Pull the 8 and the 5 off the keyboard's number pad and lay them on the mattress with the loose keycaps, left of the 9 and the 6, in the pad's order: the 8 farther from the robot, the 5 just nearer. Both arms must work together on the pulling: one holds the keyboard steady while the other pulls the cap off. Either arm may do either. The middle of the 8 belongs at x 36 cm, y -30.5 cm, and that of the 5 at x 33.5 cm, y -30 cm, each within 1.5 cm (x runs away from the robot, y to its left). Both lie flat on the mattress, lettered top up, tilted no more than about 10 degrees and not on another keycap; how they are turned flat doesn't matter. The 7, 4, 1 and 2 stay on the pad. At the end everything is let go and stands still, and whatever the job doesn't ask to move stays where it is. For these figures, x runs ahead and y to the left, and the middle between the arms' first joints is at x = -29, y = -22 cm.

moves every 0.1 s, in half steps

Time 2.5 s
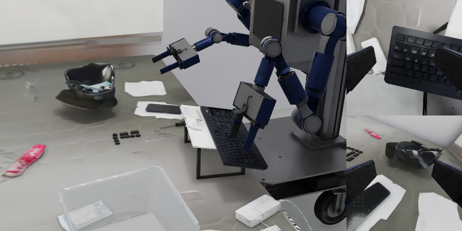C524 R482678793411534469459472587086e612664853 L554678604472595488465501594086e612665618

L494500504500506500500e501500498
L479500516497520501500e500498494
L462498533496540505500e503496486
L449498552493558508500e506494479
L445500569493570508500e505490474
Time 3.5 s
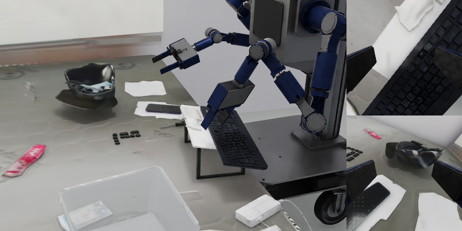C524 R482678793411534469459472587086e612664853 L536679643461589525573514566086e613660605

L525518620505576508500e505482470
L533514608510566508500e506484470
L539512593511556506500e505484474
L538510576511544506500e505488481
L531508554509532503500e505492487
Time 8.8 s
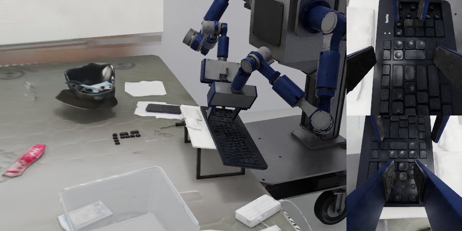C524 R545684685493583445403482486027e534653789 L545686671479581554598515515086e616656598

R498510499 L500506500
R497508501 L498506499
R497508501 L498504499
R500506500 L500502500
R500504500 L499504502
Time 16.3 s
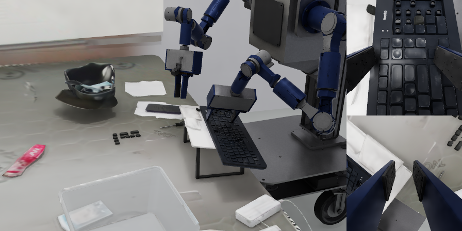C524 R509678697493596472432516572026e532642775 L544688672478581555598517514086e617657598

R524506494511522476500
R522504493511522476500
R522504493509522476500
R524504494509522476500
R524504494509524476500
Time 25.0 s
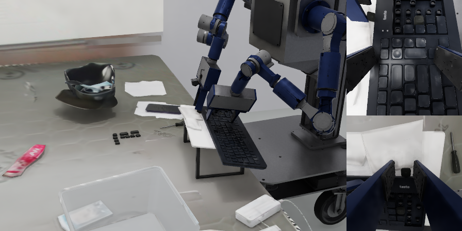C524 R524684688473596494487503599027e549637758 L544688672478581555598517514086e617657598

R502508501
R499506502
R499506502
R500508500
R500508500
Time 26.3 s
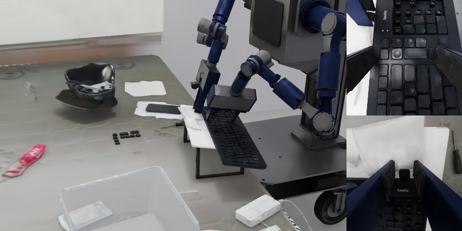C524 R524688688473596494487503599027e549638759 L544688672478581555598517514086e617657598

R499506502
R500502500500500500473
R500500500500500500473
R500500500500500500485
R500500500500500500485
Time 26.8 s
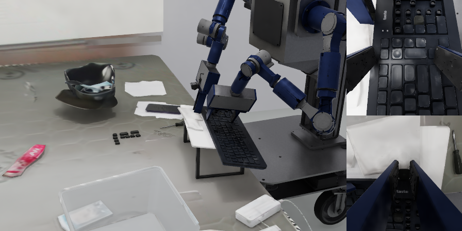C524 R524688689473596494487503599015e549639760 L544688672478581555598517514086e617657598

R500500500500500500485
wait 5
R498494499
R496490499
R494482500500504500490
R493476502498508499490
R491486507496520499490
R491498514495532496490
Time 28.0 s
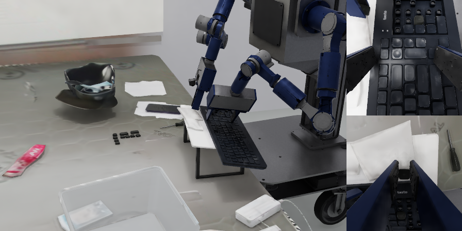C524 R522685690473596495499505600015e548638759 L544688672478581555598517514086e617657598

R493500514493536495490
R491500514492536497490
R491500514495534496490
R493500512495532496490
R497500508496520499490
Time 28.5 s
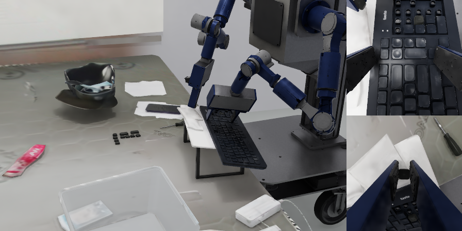C524 R519685693475597498531510595015e550638759 L544688672478581555598517514086e617657598

R497500508496518499490
R495500509495524496490
R495500509497522497490
R495500507496520499490
R495500507496520499490
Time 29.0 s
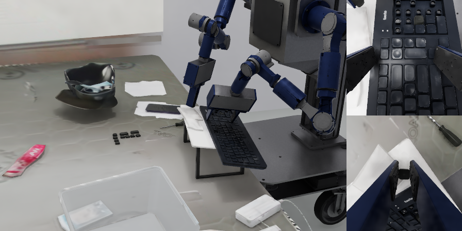C524 R518685695477597499549513586015e551639759 L544688672478581555598517514086e617657598

R497500509497520497490
R498500506497514497490
R496500505498516499490
R495500507496520499490
R497500508497520497490
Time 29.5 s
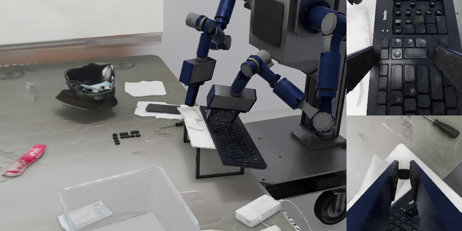C524 R517684697479598500564514576015e552640758 L544688672478581555598517514086e617657598

R497500508499516497490
R497500508496516499490
R495500507496520499490
R495502507496520499490
R497502508496514499490
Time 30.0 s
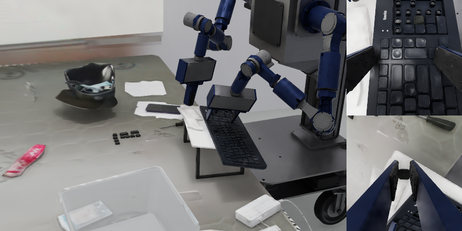C524 R516684699481598500576515563015e552640758 L544688672478581555598517514086e617657598

R499500504498506499490
hold
hold
hold
R500506500
R498512499
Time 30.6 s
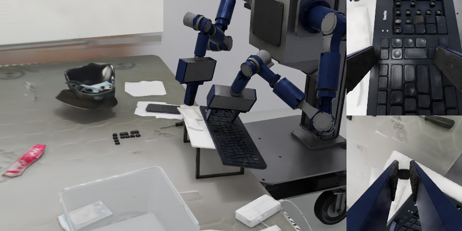C524 R516685699481598500577515562015e553641759 L544688672478581555598517514086e617657598

R498510499
R498508499
R498508499
R499506502500500500516
R499502502500500500516
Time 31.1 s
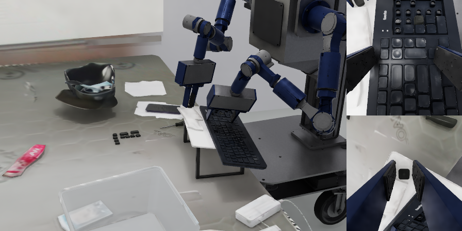C524 R516687699481598500577515562027e553642759 L544688672478581555598517514086e617657598

R500500500503500499507
hold
hold
hold
R502492501495500496500
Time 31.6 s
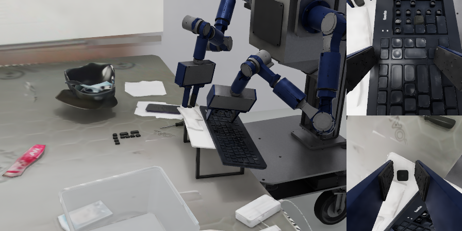C524 R516687699482598500578514562031e553642759 L544688672478581555598517514086e617657598

R504484499490498492500
R503488497480496484500
R503494497473496480500
R503496499471496479500
R503498497470494476500
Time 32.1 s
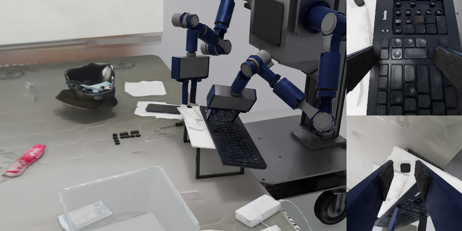C524 R517684698498597478577515562031e552647764 L544688672478581555598517514086e617657598

R503498497470496476500
R503498499472496477500
R503498497472494477500
R503496497470496476500
R503498497471496475500
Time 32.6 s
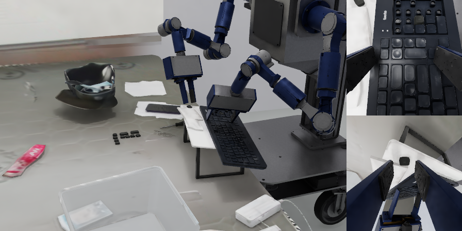C524 R518683698521585452577515562031e552653769 L544688672478581555598517514086e617657598

R503498499472494477500
R503498499472496477500
R503498497470496476500
R501498496470494476500
R501498498471494475500
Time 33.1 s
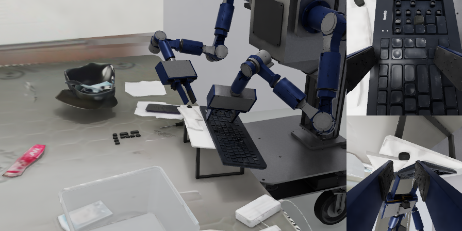C524 R519683697541562434577515562031e550655772 L544688672478581555598517514086e617657598

R501496498471496475500
R501496498470496476500
R503498499470496476500
R501498498472496477500
R499498497483496488500
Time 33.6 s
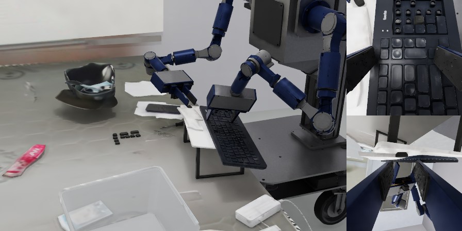C524 R519683697555533423578514561031e545656776 L544688672478581555598517514086e617657598

hold
hold
hold
hold
R501502498501500498495
R499506497501500498495
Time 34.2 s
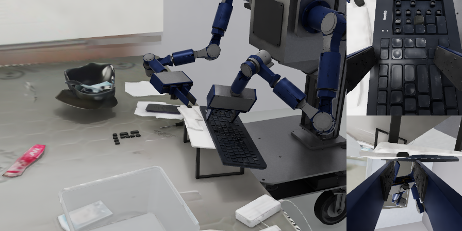C524 R519683697555532423577514562028e544655776 L544688672478581555598517514086e617657598

R497508497
R499506497
R501506498
R501508498
R500506500
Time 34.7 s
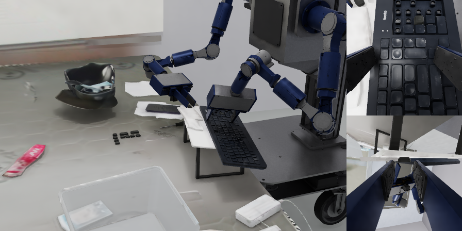C524 R519684696555532423578514561027e544655776 L544688672478581555598517514086e617657598

hold
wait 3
R498504499
R498506499
R500504500500500500473
R500500500500500500473
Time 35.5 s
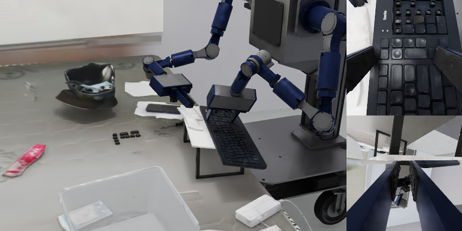C524 R519685696555531423577514562015e543655777 L544688672478581555598517514086e617657598

R500500500500500500485
R500500500500500500485
R500500500500500500485
R499492502
R497482503
R496476505
R495474507
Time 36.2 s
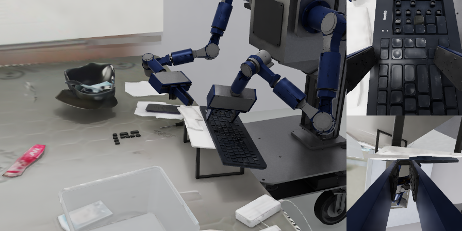C524 R518682697555532423577515562015e543655776 L544688672478581555598517514086e617657598

R493476508
R493476508
R496484505
R499496502
hold
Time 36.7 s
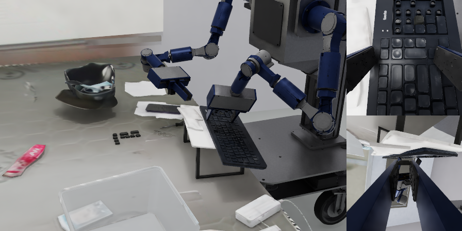C524 R517679699555532423577515562015e542654776 L544688672478581555598517514086e617657598

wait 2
R493502502502502507490e502502501
R475506506506502524490e501502504
R451508512510502542490e495502509
R434504517513504558490e496504511
R424492517512504566490e497506514
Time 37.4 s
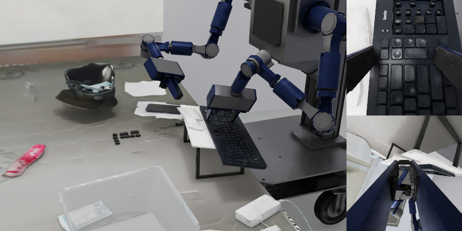C524 R505678701537554425570537561015e542655778 L544688672478581555598517514086e617657598

R424478515512502566490e495504515
R435470515510502561490e495506515
R452466510506500549490e498506512
R473476505502500529490e497502508
R489490502500500511490e499500504
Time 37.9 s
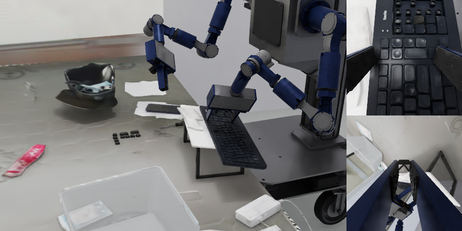C524 R492671704509569428550560563015e541656781 L544688672478581555598517514086e617657598

hold
hold
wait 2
R498504499e500500500
R489510494500500506490e501502503
R478518490502500513490e502504505
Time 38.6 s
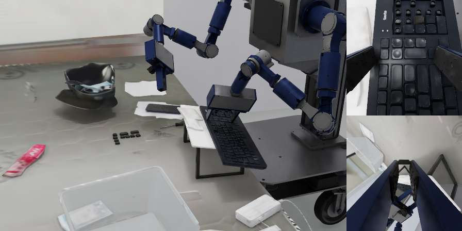C524 R490672703506569428547562563015e541656781 L544688672478581555598517514086e617657598

R469526486502498518490e502506505
R459534483500498523490e505508508
R454542481501498528490e507512511
R449550482503496533490e508512514
R442554483505494538490e508512514
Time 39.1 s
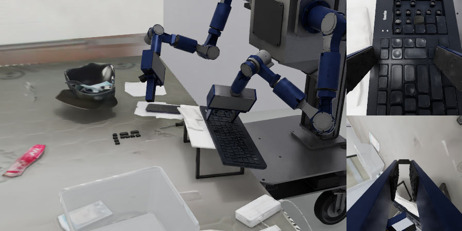C524 R477683698489569429526571565015e542658784 L544688672478581555598517514086e617657598

R440556484508494541490e507512515
R441558487510494544490e509514516
R443558492511492546490e511514517
R444558497514490550490e510514519
R449556499516488550490e510514519
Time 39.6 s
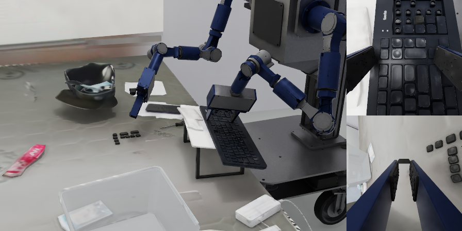C524 R461698695463566434489567573015e545662788 L544688672478581555598517514086e617657598

R455552501518488549490e511512517
R461546503520486550490e510512519
R469540504520484550490e510512519
R476536506519486547490e512512519
R483530505520486545490e510512519
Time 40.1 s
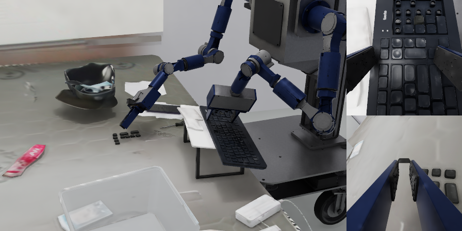C524 R451709695442555439452538579015e548665793 L544688672478581555598517514086e617657598

R488524504518486543490e509510516
R494520504517488540490e510508514
R501516504515490535490e508508514
R504512501513490528490e507506511
R504508501511492523490e505504508
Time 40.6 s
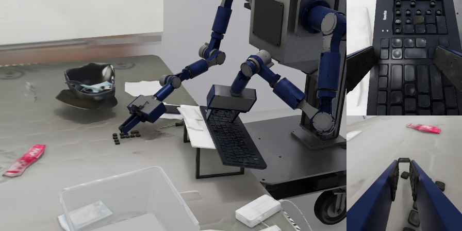C524 R450713696432542440437507577015e550667797 L544688672478581555598517514086e617657598

R504506501506494517490e504504506
R502504501505496510490e503502503
Re499500502
hold
hold
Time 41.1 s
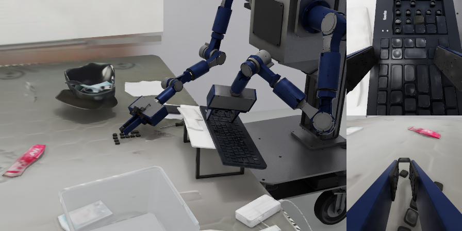C524 R451714697431540440434500576015e550668798 L544688672478581555598517514086e617657598

hold
hold
R502510501498500499508
R502520501497500501500
R502520501
R500514500499500502500
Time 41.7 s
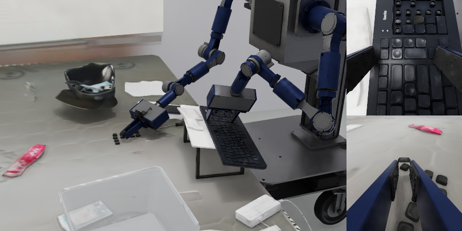C524 R452719697430539440434499575015e549667798 L544688672478581555598517514086e617657598

R500514500497500503500
R500514500
R499510502
R500502500500500500514
R500500500500500500510
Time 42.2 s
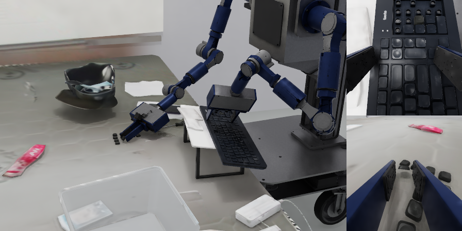C524 R452721697430537439434500575026e547666798 L544688672478581555598517514086e617657598

hold
hold
hold
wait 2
R500490500
R500482500
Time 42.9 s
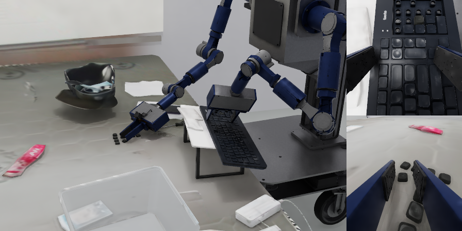C524 R452719696430537439434500575026e548667798 L544688672478581555598517514086e617657598

R500478500503500497500
R500476500507500492500
R500474500507500492500
R502482501504500495500
R502496501
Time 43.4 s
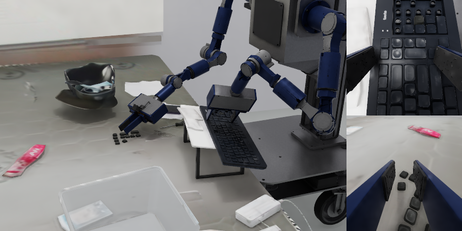C524 R451713697432542440434500575026e551668797 L544688672478581555598517514086e617657598

hold
hold
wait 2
R503492491500498500500e496498499
R516468463496492499500e489494496
R532436431494484498500e477486492
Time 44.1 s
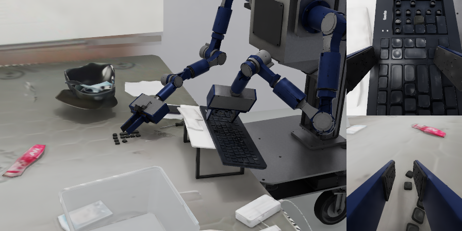C524 R454710692435543437431501572026e550667796 L544688672478581555598517514086e617657598

R552408404494476498500e468480488
R579390388495470496500e459472485
R611382383498464495500e453466483
R640384391501458496500e449460483
R666396412509456499500e447454483
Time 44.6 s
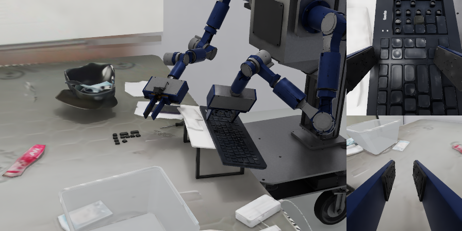C524 R484681663461545420411505546026e538658792 L544688672478581555598517514086e617657598

R686420440517454500500e447450483
R692448474523454502500e446446485
R686478510530456506500e449442488
R667504544536460511500e454442487
R640524572539466514500e457442489
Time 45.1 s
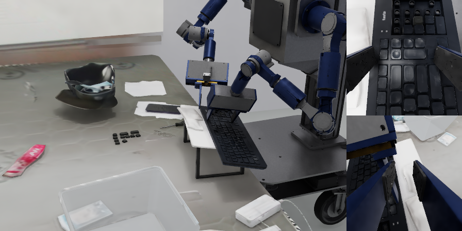C524 R531672663489565425401493508025e525644789 L546688673480580556598516511085e617657598

R604536589537472516500e462446493 L506502502
R500500500500500500500 L498506493499492496500
R500500500500500500500 L488504487500482494500
R530524517509496493500 L457502461497470497500
R498502495 L487500489499490497500
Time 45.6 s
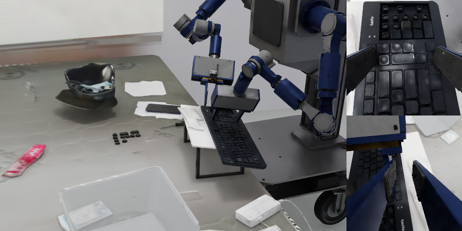C524 R534672667489569429401488504024e522639787 L550689675484580558599514509084e618658599

R499504497 L487500489498492499500
R504504501 L487500489497492501500
R497500497 L490500492498494499500
L490500492500494500500
R504504501 L490500492
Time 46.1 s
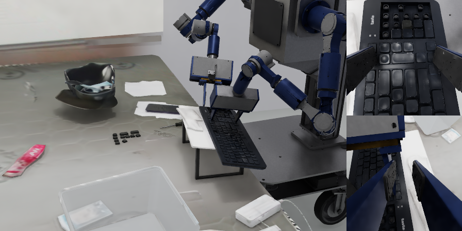C524 R533673666490570430401488503024e521638787 L549689674482580557598514510084e618658599

R505504504 L492500493
R505502504 L492500493
R506502502 L492500493
R506504502 L494500494
R506504502 L494500494
R498498510 L498492493
R489496519502498501500 L506486496
R487496519 L507484498
R491498520504498501500 L506488500
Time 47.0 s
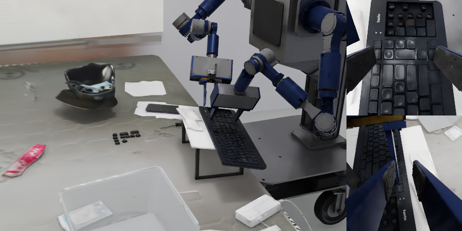C524 R534673670492572431401489500025e520638789 L548686671479581555598515515086e619657598

R497502526506496502500 L501490498
R499504527506496502500 L501488498
R499504527506496502500 L501488498
R499502521 L501492498
R504504518504498501500 L499494497
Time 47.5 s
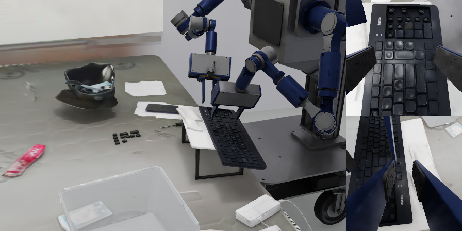C524 R534674676493575434401488497025e518637792 L549684671480581555598515515086e618656597

R513506522506496502500 L498494499
R515504523504496501500 L498494499
R515506523504498501500 L498496499
R515508523506498502500 L497496501
R513506517506496502500 L497496501
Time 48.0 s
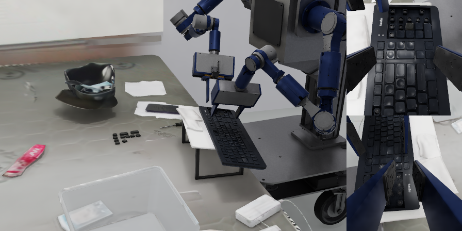C524 R538675682494578437401486493025e517636794 L548683671480581555598515515086e617656597

R515506512504496501500
R520510509504496501500
R520512509506496502500 L498498499
R519510507506498502500
R517508506504498501500
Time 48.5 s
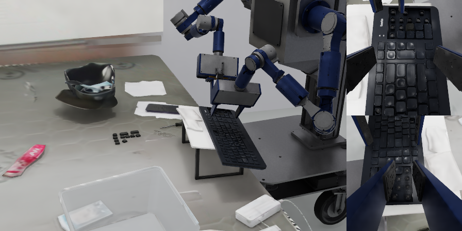C524 R542678685494581441402485489025e517636793 L548683671480581555598515515086e617656597

R515508505504498501500 L498500499
R513506505504498501500
R508504503
R508504503
R510506502502498501500 L498500499
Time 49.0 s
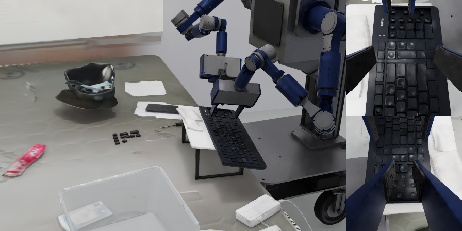C524 R545679686494582442402484487025e518636791 L548683671480581555598515515086e617656597

R510506502
R510504502502498501500
R508504501
R508504501502500501500
R508504503
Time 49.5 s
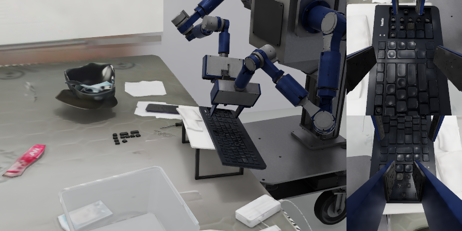C524 R547680686494582444402484486025e519636790 L548683670480581555598515515086e617656597

R506504502502498501500
R504504501
R506502500
R504502499
R504502499
